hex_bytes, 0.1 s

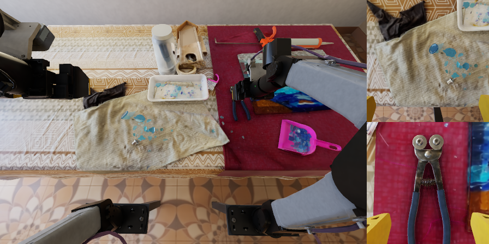R 242 466 351, -4 92 40, 100 2 6, 70. L -272 247 209, -2 89 46, 100 2 1, 93. Camera 552, -1 89 45, 100 1 0

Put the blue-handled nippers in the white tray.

7E77FD8508028027F544B800800800800800800000
